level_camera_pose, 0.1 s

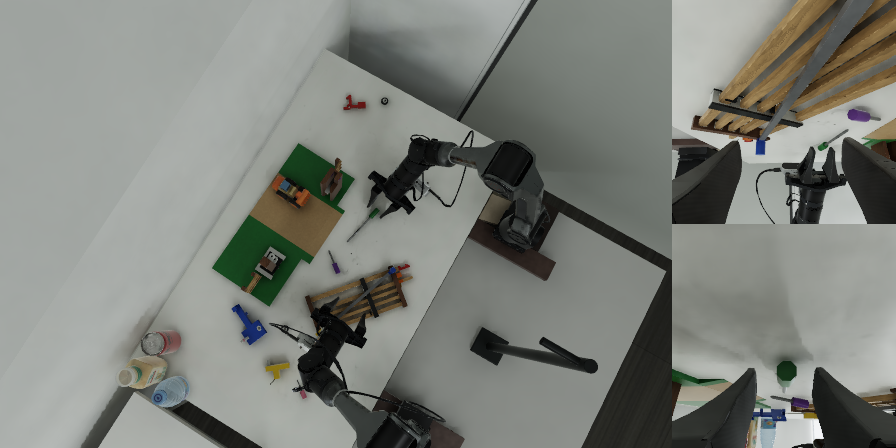R 111 1417 280, -46 74 -49, 73 0 -68, 37. L 34 1371 14, 38 71 60, -84 0 54, 69. Camera 1440, 0 99 17, 100 0 0
R528854320454574451573500432037 L509843253538571560416500554069

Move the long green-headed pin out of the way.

R527855319454574450573500432037 L509843253537571560416499554070
